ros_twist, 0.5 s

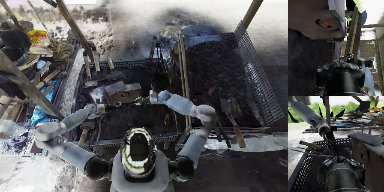R 529 104 701, 1 92 -39, 100 -4 -6, 13. L 527 119 701, 34 -91 -25, 5 -25 97, 12. Camera -143 -20 1816, 56 0 -83, 1 -100 0

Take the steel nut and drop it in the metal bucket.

right_twist: {linear: {x: 0.000, y: 0.000, z: 0.000}, angular: {x: 0.00, y: 0.00, z: 0.00}}
right_gripper: {position: 0.000}
left_twist: {linear: {x: 0.000, y: 0.000, z: 0.000}, angular: {x: 0.00, y: 0.00, z: 0.00}}
left_gripper: {position: 0.025}
